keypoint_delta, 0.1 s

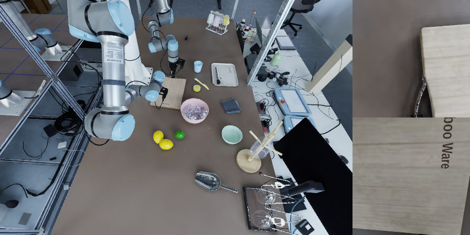R -208 976 868, -32 93 19, -22 13 -97, 0. L -26 982 1140, 0 100 -1, -27 -1 -96, 8. Camera 1002, 0 82 58, 100 0 0

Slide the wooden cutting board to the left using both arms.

R511500517498500496500500496 L495499524503500507496500493
